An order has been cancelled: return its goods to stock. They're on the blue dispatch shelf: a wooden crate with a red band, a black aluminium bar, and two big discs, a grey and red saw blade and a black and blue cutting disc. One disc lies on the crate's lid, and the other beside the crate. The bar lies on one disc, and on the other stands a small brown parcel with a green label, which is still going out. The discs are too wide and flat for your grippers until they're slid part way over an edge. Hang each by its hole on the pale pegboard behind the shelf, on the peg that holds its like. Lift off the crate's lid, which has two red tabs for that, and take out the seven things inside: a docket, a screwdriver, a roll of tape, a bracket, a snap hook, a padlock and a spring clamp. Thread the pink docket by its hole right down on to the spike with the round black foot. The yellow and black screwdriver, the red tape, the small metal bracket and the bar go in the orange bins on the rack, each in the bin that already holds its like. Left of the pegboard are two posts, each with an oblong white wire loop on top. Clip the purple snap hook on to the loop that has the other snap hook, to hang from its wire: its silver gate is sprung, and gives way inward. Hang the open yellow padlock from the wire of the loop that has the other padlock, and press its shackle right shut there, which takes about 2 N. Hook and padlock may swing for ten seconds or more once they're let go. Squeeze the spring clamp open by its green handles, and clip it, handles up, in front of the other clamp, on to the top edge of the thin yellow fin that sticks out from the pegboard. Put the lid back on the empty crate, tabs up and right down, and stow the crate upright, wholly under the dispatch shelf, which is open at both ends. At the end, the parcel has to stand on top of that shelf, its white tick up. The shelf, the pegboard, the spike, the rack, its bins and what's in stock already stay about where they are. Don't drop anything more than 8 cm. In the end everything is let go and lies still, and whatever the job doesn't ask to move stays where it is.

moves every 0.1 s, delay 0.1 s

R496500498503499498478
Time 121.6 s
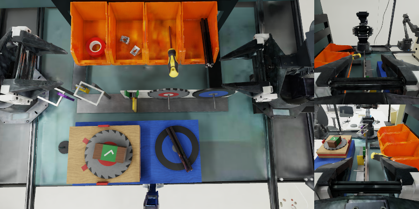C580 R541601284401515495495498600060 L454587282600494500500498400061

R492499497506498496478
R483498492512495490487
R477497487518492486500
R472500479524486482500
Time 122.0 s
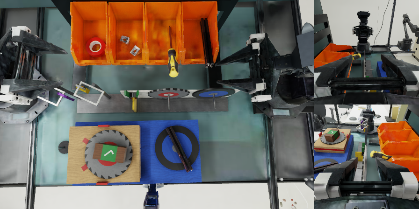C580 R537604283404527494490486599038 L453587282600494500500498400061

R469502475528482480500
R469504471527479478500
R471506469525478478500
R474506468524476480500
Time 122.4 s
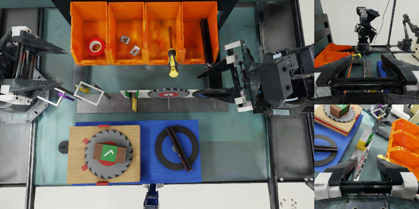C580 R527608275418556487459460582038 L453587282600494500500498400061

R477507467524474481500
R481508466522472481500
R483507464521471481500
R487508464519470482500
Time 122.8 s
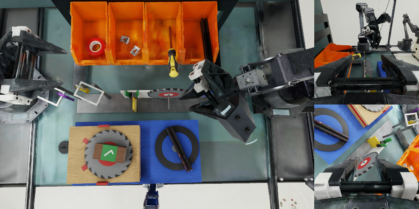C580 R520615265442580484424455548038 L453587282600494500500498400061

R490509463518469482500
R493509464516467483500
R495509464515466483500
R499509463512466482500
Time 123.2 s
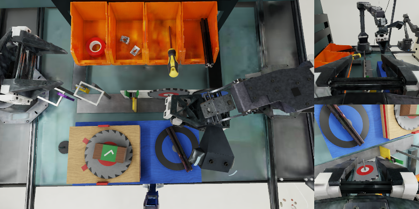C580 R518622254471595486404471503038 L453587282600494500500498400061

R501509464511466482500
R504509466509468483500
R507510469507469484500
R506510479504480490500
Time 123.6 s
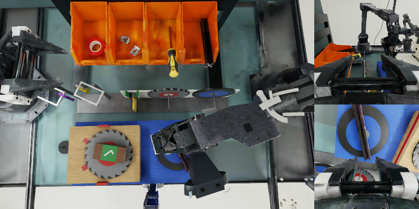C580 R519629245499600493408497461038 L453587282600494500500498400061

R505511488501490496500
R502504493499496500500
R502500495498497502500
R503495496
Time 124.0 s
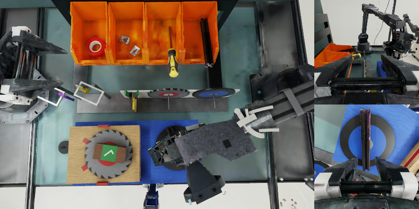C580 R519635243504600495411502454038 L453587282600494500500498400061

R503493496
R504491497
R504491496
R503490496
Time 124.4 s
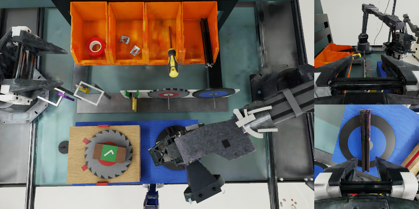C580 R519635243504600495411501454038 L453587282600494500500498400061

R503491496
R502491498
R501494499
R501497499
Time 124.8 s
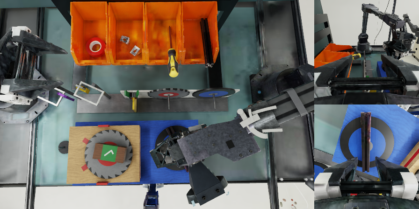C580 R519633242503600494412500453038 L453587282600494500500498400061

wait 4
R500501500
R501504501
R501510501501501500500
R502514500501502500500
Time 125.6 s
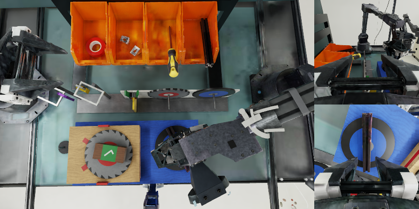C580 R520634242503600494412500452038 L453587282600494500500498400061

R502520500
R501524501
R500525501
R500524501
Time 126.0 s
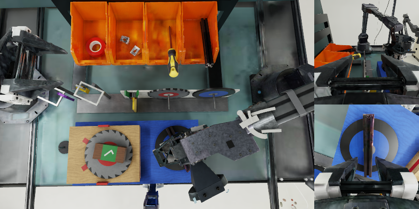C580 R521640242502600494412499453038 L453587282600494500500498400061

R499519500
R500515500
R500511500
R499509501
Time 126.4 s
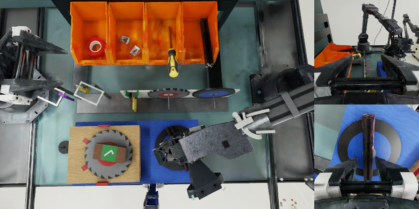C580 R521643242502600494412499453038 L453587282600494500500498400061

R500508501
R500507501
R500507501
R500507501
R500506501
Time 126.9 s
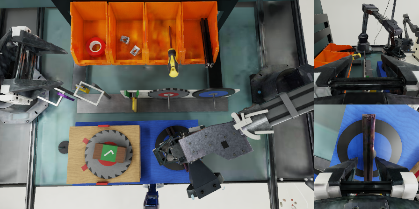C580 R521644242503600494411500454038 L453587282600494500500498400061

R499503501
hold
hold
hold
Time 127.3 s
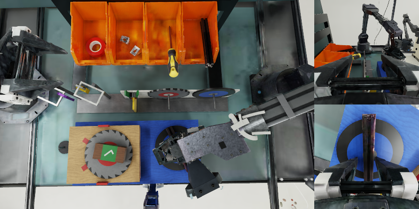C580 R521645242503600495411501454038 L453587282600494500500498400061

hold
R500500500500500500462
R499500500500500500462
R499499500499500500476
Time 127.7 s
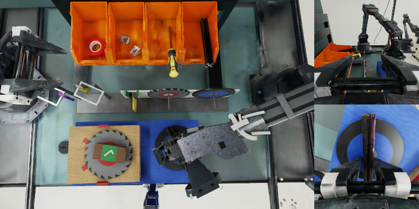C580 R521645242503600495411501454019 L453587282600494500500498400061

R500500500500500500482
R500500500500500500482
R499499500500500500482
R498491499499500501490
R495482498498500503490
R496469499498500503490
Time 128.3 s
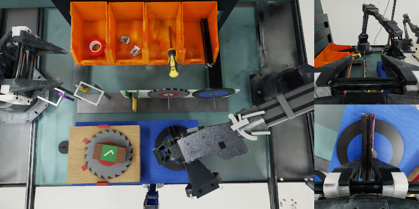C580 R521644242503600495411501454019 L453587282600494500500498400061

R497458500498501503490
R500449513498503502490
R502445526498505501490
R507447546498508500490
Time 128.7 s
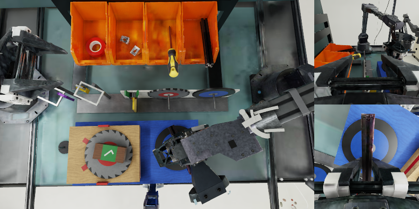C580 R521634243503600494411500455019 L453587282600494500500498400061

R510452559498509499490
R512456565498510499490
R514462566497510499490
R514465567497510499490
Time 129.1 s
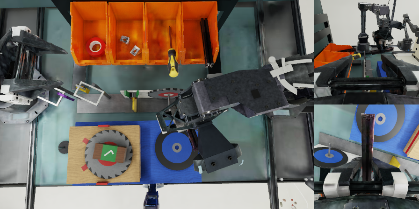C580 R524616266504600491406501466019 L453587282600494500500498400061

R512466569497510500490
R513473570497510500490
R513477571496511501490
R512486572496511501490
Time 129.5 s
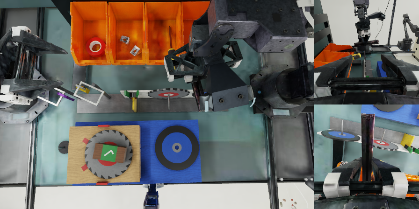C580 R528608290504599487402501478019 L453587282600494500500498400061

R512493573496511500490
R512499572496511501490
R512505571496510501490
R510518553497508500490
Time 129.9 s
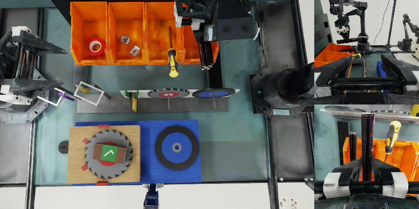C580 R532607316501598482400499491019 L453587282600494500500498400061

R508528536497506499490
R503537515
R502541505
R501538501
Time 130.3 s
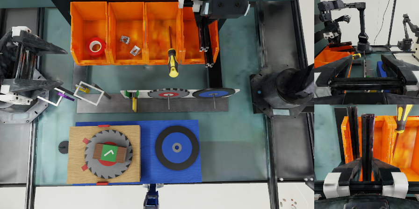C580 R534618325500598480400499496019 L453587282600494500500498400061

R502534500
R502525500
R502517500
R502510500
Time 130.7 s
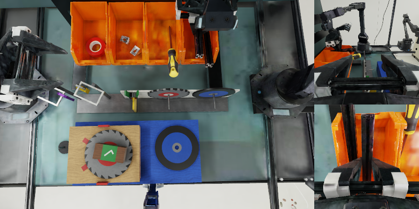C580 R534627325500598480400499496019 L453587282600494500500498400061

R502506499
R502504500
R502503499
R502502499
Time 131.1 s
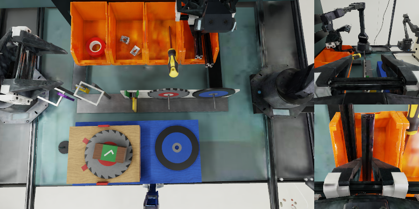C580 R534628325500598480400499496019 L453587282600494500500498400061

R502503500
R501502500
hold
hold
hold
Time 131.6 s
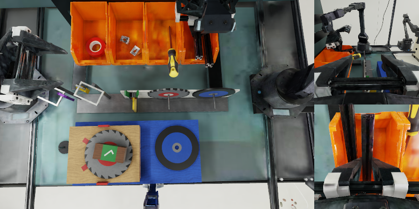C580 R534628325501598479400500496019 L453587282600494500500498400061

hold
R500500500500499500514
R500500500500499500507
hold
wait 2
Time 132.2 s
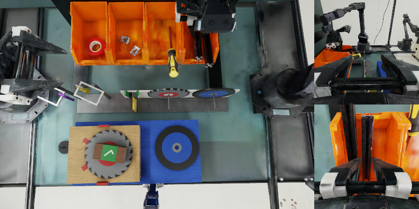C580 R534628325501598479400500495025 L453587282600494500500498400061

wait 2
R499491501501500501500
R498482501502500502500
R497470502502501503500
R497460502502501503500
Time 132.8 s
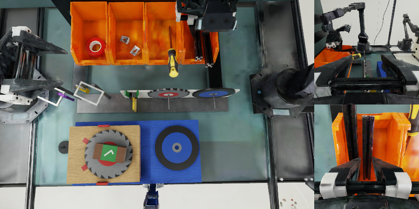C580 R534626325501598479400500495025 L453587282600494500500498400061

R496455494502505502500
R494455485502508500500
R484468463504518497500
R476483442505525495500
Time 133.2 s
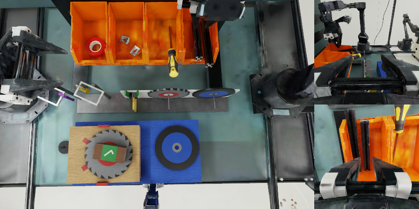C580 R532613321501598481400503509025 L453587282600494500500498400061

R470494430505529495500
R470501427506530495500
R469505429506531496500
R469507430506531498500
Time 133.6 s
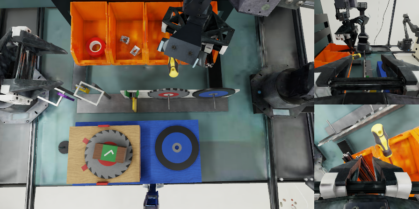C580 R523613295505599487413510549025 L453587282600494500500498400061

R469509429506531499500
R469509429506531501500
R470512429506531502500
R470513429505531502500
